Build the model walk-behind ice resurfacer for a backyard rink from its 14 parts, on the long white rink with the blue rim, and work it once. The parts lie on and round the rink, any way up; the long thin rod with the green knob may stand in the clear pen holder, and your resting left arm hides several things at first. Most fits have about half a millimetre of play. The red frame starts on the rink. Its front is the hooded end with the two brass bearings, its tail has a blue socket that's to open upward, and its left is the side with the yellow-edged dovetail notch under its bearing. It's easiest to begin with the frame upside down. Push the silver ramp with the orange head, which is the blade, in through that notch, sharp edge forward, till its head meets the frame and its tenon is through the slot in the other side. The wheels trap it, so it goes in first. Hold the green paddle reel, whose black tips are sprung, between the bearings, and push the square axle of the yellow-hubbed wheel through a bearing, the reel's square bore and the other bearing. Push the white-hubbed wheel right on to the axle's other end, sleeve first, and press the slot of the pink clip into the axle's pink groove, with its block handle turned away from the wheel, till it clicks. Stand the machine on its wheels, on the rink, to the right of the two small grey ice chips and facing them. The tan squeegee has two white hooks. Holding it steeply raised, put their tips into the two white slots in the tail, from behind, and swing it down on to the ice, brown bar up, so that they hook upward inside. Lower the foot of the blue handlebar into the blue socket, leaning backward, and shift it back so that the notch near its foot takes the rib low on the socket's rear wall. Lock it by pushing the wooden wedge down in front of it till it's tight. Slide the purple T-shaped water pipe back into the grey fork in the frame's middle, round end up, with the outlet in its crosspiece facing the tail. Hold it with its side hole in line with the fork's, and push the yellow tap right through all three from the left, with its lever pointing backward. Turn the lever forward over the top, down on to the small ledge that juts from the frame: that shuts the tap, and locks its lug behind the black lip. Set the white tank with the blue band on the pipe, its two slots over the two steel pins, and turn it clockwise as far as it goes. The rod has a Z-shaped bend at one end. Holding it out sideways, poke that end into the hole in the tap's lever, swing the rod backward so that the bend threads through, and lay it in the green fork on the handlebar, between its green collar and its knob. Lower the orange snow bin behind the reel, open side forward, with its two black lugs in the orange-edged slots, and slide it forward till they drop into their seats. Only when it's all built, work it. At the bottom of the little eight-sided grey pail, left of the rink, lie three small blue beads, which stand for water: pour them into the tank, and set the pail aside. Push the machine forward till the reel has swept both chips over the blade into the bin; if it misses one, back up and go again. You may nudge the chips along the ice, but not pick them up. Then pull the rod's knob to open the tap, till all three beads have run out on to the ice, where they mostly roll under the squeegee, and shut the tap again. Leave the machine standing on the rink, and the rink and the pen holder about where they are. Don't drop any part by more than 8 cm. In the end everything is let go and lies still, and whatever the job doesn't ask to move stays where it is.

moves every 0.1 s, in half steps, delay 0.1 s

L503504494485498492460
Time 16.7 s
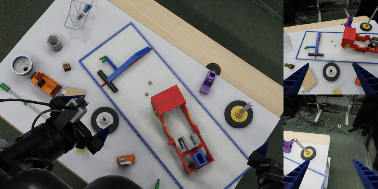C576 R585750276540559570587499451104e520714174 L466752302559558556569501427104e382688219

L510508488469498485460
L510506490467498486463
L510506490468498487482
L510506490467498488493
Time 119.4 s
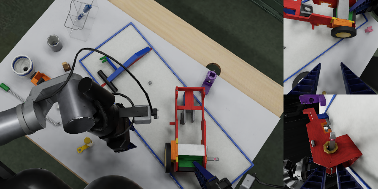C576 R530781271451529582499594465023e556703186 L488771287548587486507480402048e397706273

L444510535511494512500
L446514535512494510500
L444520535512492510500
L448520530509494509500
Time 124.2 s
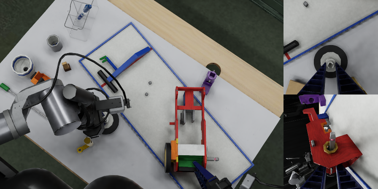C576 R530781271451529582499594466023e557702185 L466791303533594506519499402024e391704269

R542480443504496495500 L522426502498498492490
R523488467 L513454500
R523490483509496491540 L529466498493494488490
R529482487517490484540 L551464493487488480490
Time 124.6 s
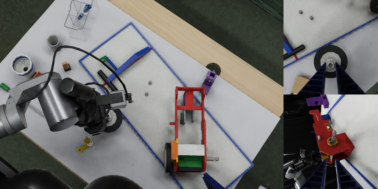C576 R536777263450528582504595470030e560699180 L470780302538593504521496402024e389703270

R534486487515492485540 L551464498491488480490
R531486495517492484540 L551464498491488480490
R524484498519488481533 L558460494488486477490
R520486503515492485517 L550466496490490481490
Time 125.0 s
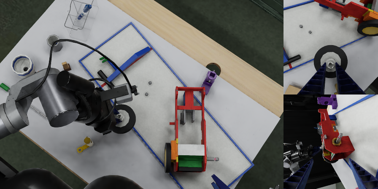C576 R542774261447524581517597483092e561699182 L480773301550586501529484406024e391704269

R516486505515492485500 L551466498491490480490
R512484505519488481500 L557462497488486477490
R511486508515492485500 L548468497490488481490
R506488508515492485500 L549468499490488481490
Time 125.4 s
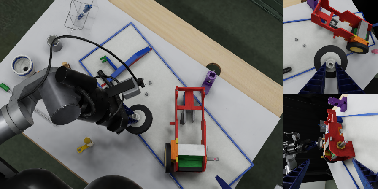C576 R545771261443521580529595496102e561699186 L491766300563578499534472410024e394707267

R503484510520490482500 L556462495487486475490
R505484513518492486500 L548468497490490481490
R502486512515492485500 L546470496488490482490
R500486513519490481500 L557462497488486477490
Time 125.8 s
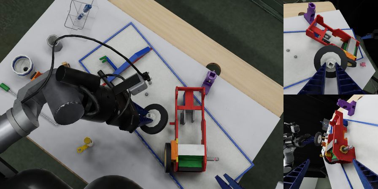C576 R545767263440517578541590512103e561699189 L503759298575566498536457417024e398709264

R499486512517492484500 L546468498490488481490
R498486513516494487500 L546470496490490481490
R499486514520492482500 L555464498488486477490
R499488514517492484500 L548468497490488481490
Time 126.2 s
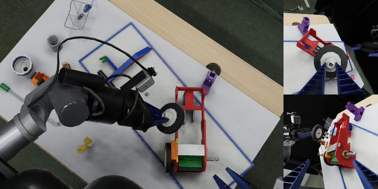C576 R545765265437515577550583524103e562698191 L512753298583556500536447423024e402712261

R497486515518490483500 L521484498495496491490
R495482516523488479500 L504496500e491496514
R495480521526488477500e508492507 Le488494516
R496482518525488475500
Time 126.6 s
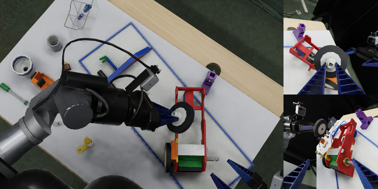C576 R544762268433512573558570541103e562698194 L517750298586550502535442426024e404712260

R493484517524488476500
R495484516526488477500
R497482520526490477500
R497484520526490477500
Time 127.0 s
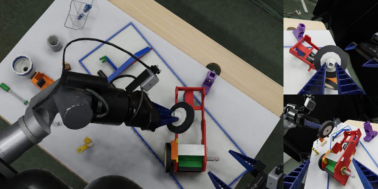C576 R543758272429511569564550558103e563696196 L517750297586550501535442426024e403712261

R494484519528488476500
R491484521526488477500
R489484522525490475500 Le492496511
R488486524525490475500 Le492496511
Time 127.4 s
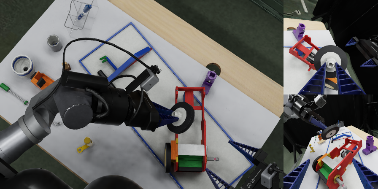C576 R541755275425511565566525571103e564695198 L517750298586550501535442426024e403712261

R480486526526488477500
R474486532526488477500
R464486539526488477500
R463488540525490480500
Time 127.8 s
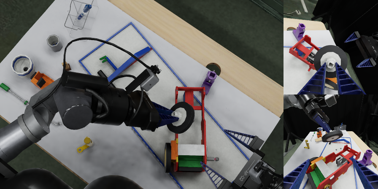C576 R537753281422513561561499579103e565694199 L517750297586550501535442426024e402712262

R473490530516494487500
R478494523510496490500
R479494520511496492500
R479494520508496494500
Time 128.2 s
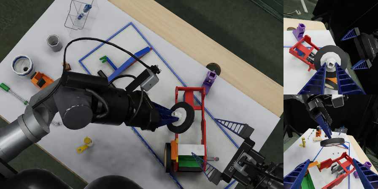C576 R531751287420514559556483581103e565694200 L517750297586550501535442426024e402712262

R483496518506498494500
R485496515506498494500
R487498509504498495500
R490498510505498497500
